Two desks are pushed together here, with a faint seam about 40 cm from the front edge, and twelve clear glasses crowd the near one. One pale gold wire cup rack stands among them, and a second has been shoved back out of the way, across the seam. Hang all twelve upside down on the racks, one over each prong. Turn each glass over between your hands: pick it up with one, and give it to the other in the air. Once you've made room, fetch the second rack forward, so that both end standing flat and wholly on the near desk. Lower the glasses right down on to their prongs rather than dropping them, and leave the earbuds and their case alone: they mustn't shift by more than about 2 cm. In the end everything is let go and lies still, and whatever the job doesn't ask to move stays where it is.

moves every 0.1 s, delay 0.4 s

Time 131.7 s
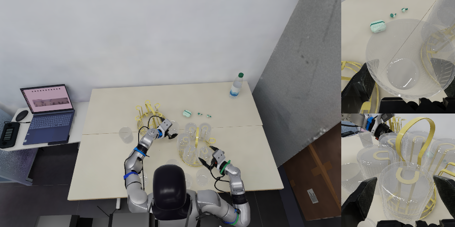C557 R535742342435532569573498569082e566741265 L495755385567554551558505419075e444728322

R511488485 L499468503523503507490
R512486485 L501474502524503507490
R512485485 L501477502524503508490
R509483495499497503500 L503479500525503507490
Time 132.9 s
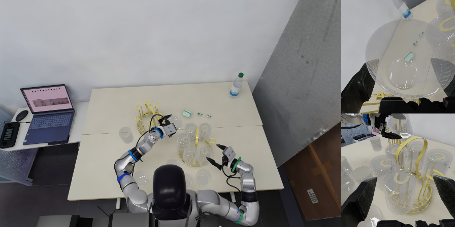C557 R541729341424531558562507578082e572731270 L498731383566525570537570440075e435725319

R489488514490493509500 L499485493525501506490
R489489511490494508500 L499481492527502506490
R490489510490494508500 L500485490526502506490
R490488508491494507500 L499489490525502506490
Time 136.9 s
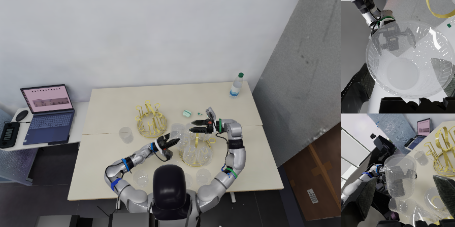C557 R515702360402519508518563576082e561706315 L502716354590469529496561579075e424725310

R482502499
R478503499
R475503500
R477503500
R482502500
R486501500
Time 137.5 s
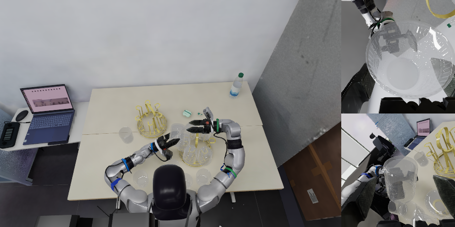C557 R510703360402519509519563576082e560707316 L502716354590469529496561579075e424725310

R488501500
R489502500
R490502500
R493502500
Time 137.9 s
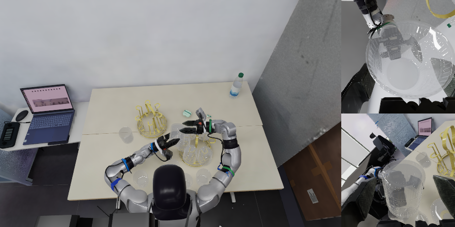C557 R503703360402519508519562576082e558710318 L502716354590469529496561579075e424725310

R494501500
R493501501
R493501500
R496500500
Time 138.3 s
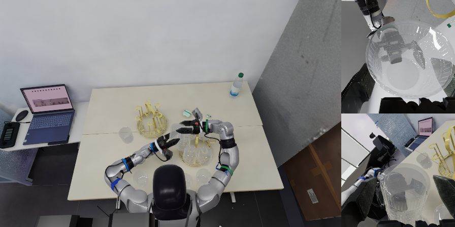C557 R499704360402520508519563576082e557711320 L502716354590469529496561579075e424725310

R497499499
R498500499501500501474
R499500499501500501474
R499500499500500501485
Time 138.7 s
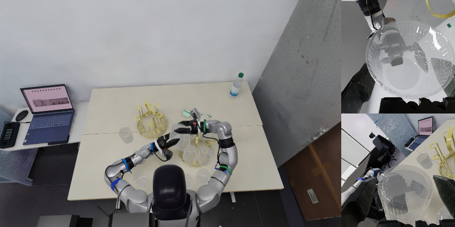C557 R498704361402520508519563576082e556711320 L502716354590469529496561579075e424725310

R499499499500500500486
R499499499500499500486
hold
hold
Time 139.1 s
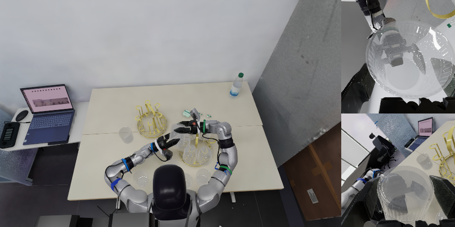C557 R497705361402519509519562576070e556712320 L502716354590469529496561579075e424725310

hold
hold
hold
L500500499500500500514
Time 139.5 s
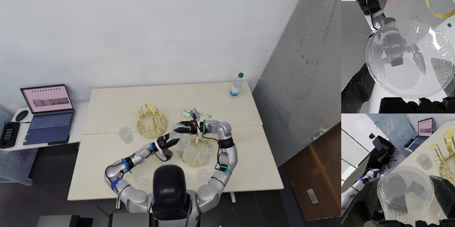C557 R497705361402519509519562576070e556712320 L502715354590468529496560580075e424725310

L500500500500500500508
L500500500500500500506
R501498502 L500502500
R501498502 L500503500
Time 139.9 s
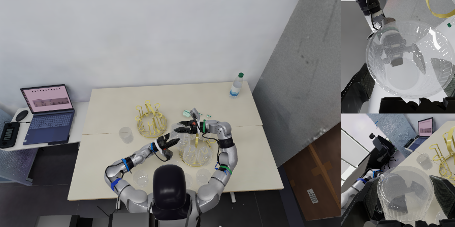C557 R497705361402519508519562576070e556712320 L502715354590468529496560580075e424725310

R501498502 L500502500
R501499501 L500502500
L500502500
L495504499
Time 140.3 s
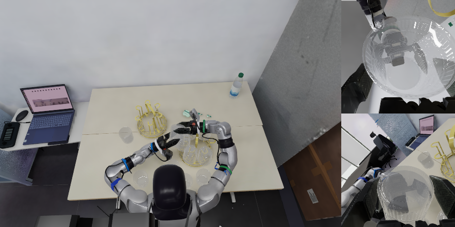C557 R497705360402520507518563576070e556712320 L502715354590468529496560580081e424725310

L490505497
L480508494
L474510490
L472511489
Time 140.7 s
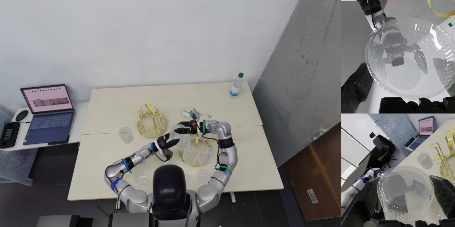C557 R497705360402520508519562576070e556712320 L502715354590468529496560580081e423724309

L474509488
R503498499502501501490 L473507493498499498460
R507496498504503501490 L469506498496496497460
R511493497506504500490 L473503509492491494464
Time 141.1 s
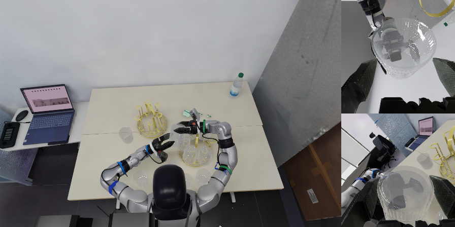C557 R497705361402520508519562576070e556712320 L493719352590469530494561579081e419723304

R512492496507504500490 L478500517490487492483
R515490496509504500490 L484497524488484490494
R518491496510505500490 L485498527487483491500
R521489495512506500490 L487497529486483491500
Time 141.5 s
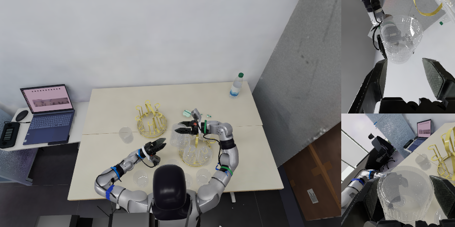C557 R500704360403519512521559578070e558712318 L483722350588469535492564576039e415722299

R523487495514507500490 L487498529486483491500
R525487495514507499490 L487498529485483491500
R526487496514507499490e511505484 L487498528485484490500
R529490499514509498490e510506483 L487498528485484490500
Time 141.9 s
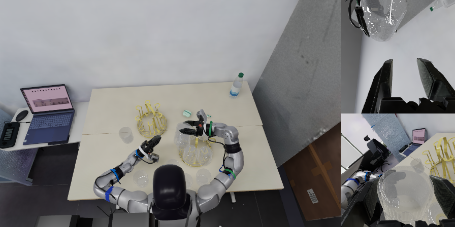C557 R506701359404518521527550582070e563713314 L478721358576466555486575565033e415723297

R531492501515509497490 L486497528486484491500
R536495502515510496490 L485497528486485491500
R538497504515510495490 L484498527485485491500e507508508
R540503504513509494490 L484499526485485491500e508508509
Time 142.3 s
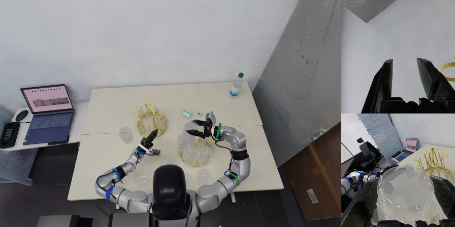C557 R515698358406514531534537586070e568713307 L474721368560469574485586548033e416725299

R541505504512509492490 L483498525487485492500
R530505504508507494490 L486499518491489495500
R529509504506507494490 L486500518490489494500
R530515503506506493490 L486502520488488493500
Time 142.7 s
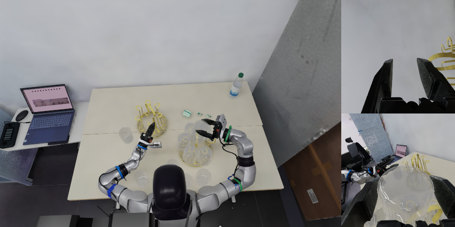C557 R527698358410513542544522587070e571715300 L470720377543478588488595530033e419727303

R534521503504507491490 L485508524486486492500
R531518502504506491490 L484512523487486493500
R521512501502504493490 L488511516491491495500
R515511502501504495490 L491510513495494497500
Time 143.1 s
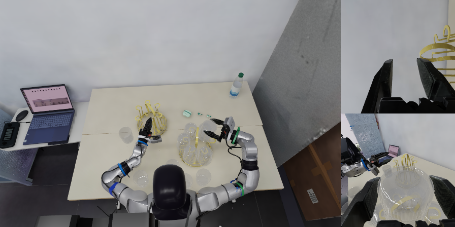C557 R537702359414514549551512585070e573716296 L465721384529488595493599515033e422728306

R511510501500503496490 L495509512497496499500
R510510501500503496490 L497509512498497499500
R509509501500502497490 L499506510499498500500
R508508501500502497490 L499507508499498500500
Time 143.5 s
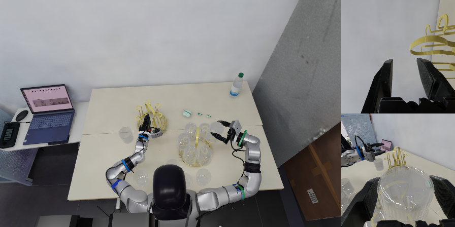C557 R544706360417518553555505583070e574717293 L461726390516499599499600502033e425729310

R505509501 L501504507
R502511501 L502502506
R499511502 L503500506
R498510502 L503500507
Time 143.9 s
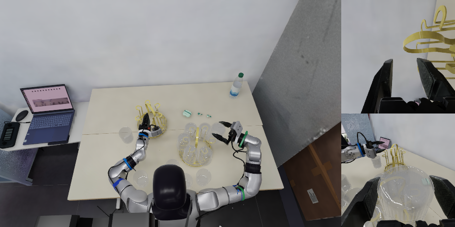C557 R546708360418520554556502583070e574718292 L460729393513501599501600499033e427730312

R500508502 L502499505
R502506501 L502499502
R503504501 L502498500
R503503501 L502497500
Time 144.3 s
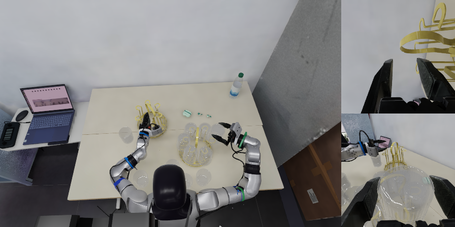C557 R545711360418520554555502583070e574720292 L460730395512501599501600498033e429730313

R503503501 L502498500
R503503501 L502498500
R503503501 L502498500
R502502501 L501498500
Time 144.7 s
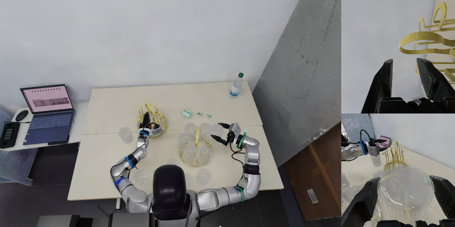C557 R545712360418520554555502583070e574720292 L460730396512502599501600498033e429730313

hold
hold
hold
hold
R500505500
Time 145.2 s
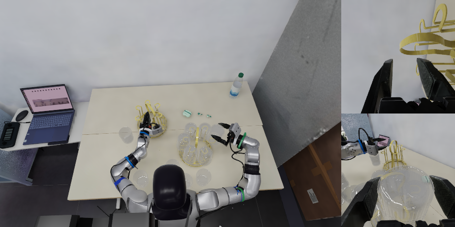C557 R546712360419521555556502583070e574720292 L461730396512501599501600499033e429730313

R499509499
R499511499
R498510499
R499510500
R499512500
R499514500
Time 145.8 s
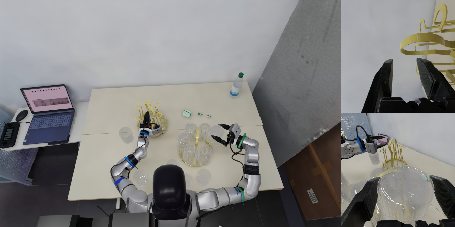C557 R546715360419522555557504582070e574721291 L461730396513501599500600499033e429730313

R498515501501499499490
R498518502
R498520503
R499523504
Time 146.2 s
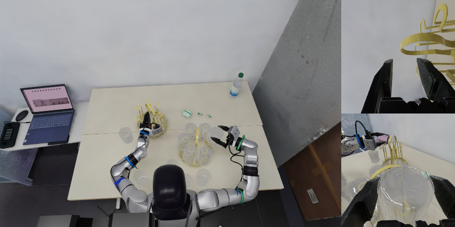C557 R546719360419522555557503582070e574724290 L461730396513501599500600499033e429730313

R499524504501500499490
R498524502
R498522500
R498515500
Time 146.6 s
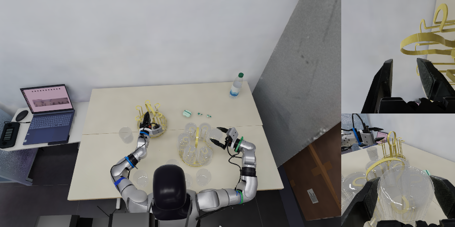C557 R546726361420522555557502582070e573728290 L461730396512501599500600499033e429730313

R498512500
R498511499
R498512499
R498510499
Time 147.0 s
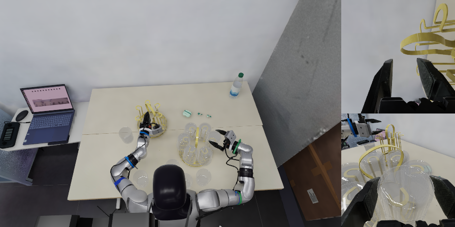C557 R546734362420522556558501582070e572732290 L461730396512501599500600499033e429730313

R497509499
R497509499
R497506499
R498506499501498501490
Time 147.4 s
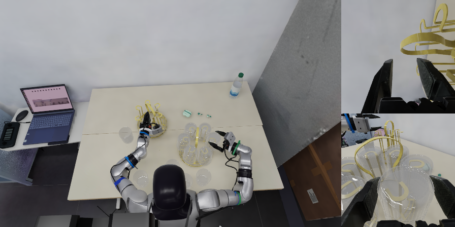C557 R546737362420522556558501582070e571734290 L461730396512501599500600499033e429730313

R498506499
R497505499
R497501499
R497501499
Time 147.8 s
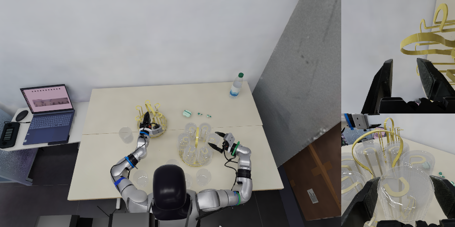C557 R546740362420522556558500582070e570735290 L461730396512501599500600499033e429730313

R497501499
R497501499
R497501499
R497501499
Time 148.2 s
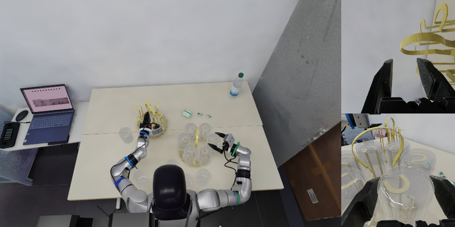C557 R546741362420522556557500582070e570736290 L461730396512501599500600499033e429730313

R498501499
R498501499
hold
hold
hold
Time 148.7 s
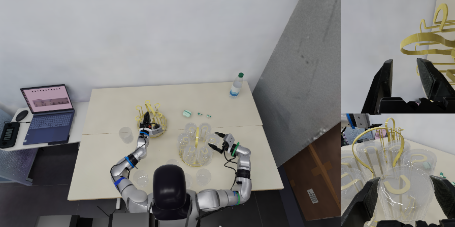C557 R546741361419521555556500583070e570736290 L461730396512501599500600499033e429730313

hold
R500500500500501500514 L501499503
R500500500500501500513 L502499507
R501500500500500500510 L502500514
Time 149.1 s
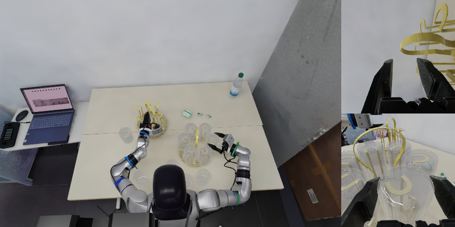C557 R545741361419521555556500583070e570736290 L461730396512501599500600499033e430730313

R501498501 L503502518499501500500
R504497499 L503503523
R506497496 L503505526
R510494492 L503505526
